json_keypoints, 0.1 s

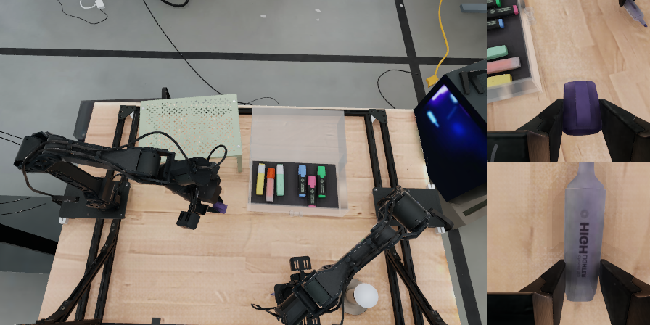R -260 -147 35, 0 7 -100, 99 10 1, 24. L -54 90 198, -19 -59 -78, -96 28 2, 26. Camera -292 5 1032, 40 2 -91, 3 -100 -1
{"right": {"points": [-260.8, -155.3, 154.5, -282.1, -149.4, 34.5, -238.3, -144.9, 35.0]}, "left": {"points": [-31.8, 160.8, 291.6, -76.0, 96.0, 198.0, -32.2, 83.2, 197.3]}}

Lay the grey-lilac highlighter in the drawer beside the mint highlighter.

{"right": {"points": [-208.2, -148.7, 192.4, -215.5, -125.5, 74.5, -195.5, -126.4, 74.7]}, "left": {"points": [-31.7, 160.8, 291.8, -63.5, 92.4, 197.9, -44.3, 86.8, 197.6]}}
